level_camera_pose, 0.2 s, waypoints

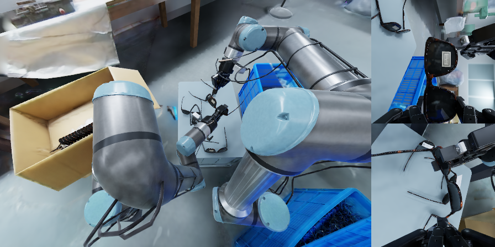R 161 547 475, -29 88 -37, -83 -43 -36, 0. L 197 565 363, 67 21 72, 15 -98 15, 52. Camera 1129, 0 89 45, 100 0 0
R540637369471588463417457464000 L549641341567521572515402515052

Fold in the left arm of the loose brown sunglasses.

R534643373474592472438462431000 L549641341567521572515402515012
